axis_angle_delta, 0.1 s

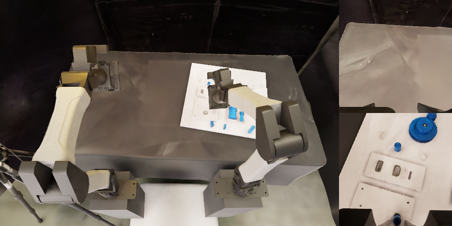R 342 -186 31, 52 3 -85, 6 -100 0, 24. L 333 248 212, 72 0 -69, 0 -100 0, 73. Camera -145 14 821, 51 0 -86, -1 -100 -1

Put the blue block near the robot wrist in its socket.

right position: 0.5 0.1 2.8; rotation: 0.01 -1.00 0.00 1.6; gripper: 2.6
left position: 0.0 0.0 0.0; rotation: -0.02 0.98 -0.20 0.1
